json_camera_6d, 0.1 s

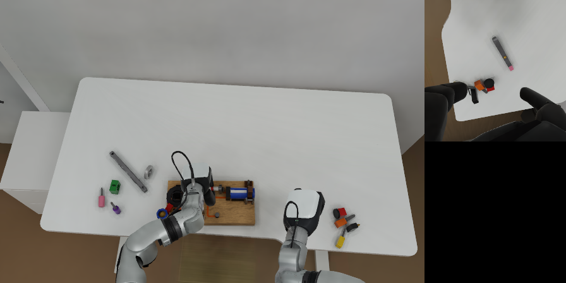R 260 194 1059, 39 16 91, -8 -98 21, 65, tips -9 70 197, -14 154 200, -17 98 120, -37 101 116, -58 103 121. L -1 154 1197, 27 41 87, -7 -89 44, 10, tips -6 90 194, -6 116 197, 5 92 124, 26 97 121, 46 101 126. Camera 1193, 0 -45 -89
{"right": {"position": [0.260, 0.194, 1.059], "rotation": [-0.918, 0.151, 0.367, -0.079, -0.975, 0.206], "gripper": 0.065, "thumb": [-0.009, 0.070, 0.197], "index": [-0.014, 0.154, 0.200], "middle": [-0.017, 0.098, 0.120], "ring": [-0.037, 0.101, 0.116], "little": [-0.058, 0.103, 0.121]}, "left": {"position": [-0.001, 0.154, 1.197], "rotation": [-0.961, 0.183, 0.208, -0.075, -0.894, 0.442], "gripper": 0.010, "thumb": [-0.006, 0.090, 0.194], "index": [-0.006, 0.116, 0.197], "middle": [0.005, 0.092, 0.124], "ring": [0.026, 0.097, 0.121], "little": [0.046, 0.101, 0.126]}}

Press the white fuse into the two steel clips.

{"right": {"position": [0.262, 0.184, 1.053], "rotation": [-0.910, 0.153, 0.385, -0.095, -0.982, 0.165], "gripper": 0.072, "thumb": [-0.009, 0.070, 0.197], "index": [-0.014, 0.153, 0.200], "middle": [-0.017, 0.098, 0.120], "ring": [-0.037, 0.101, 0.116], "little": [-0.058, 0.103, 0.121]}, "left": {"position": [-0.001, 0.151, 1.199], "rotation": [-0.968, 0.147, 0.201, -0.051, -0.908, 0.416], "gripper": 0.000, "thumb": [-0.006, 0.090, 0.194], "index": [-0.006, 0.116, 0.197], "middle": [0.005, 0.092, 0.124], "ring": [0.026, 0.097, 0.121], "little": [0.046, 0.101, 0.126]}}
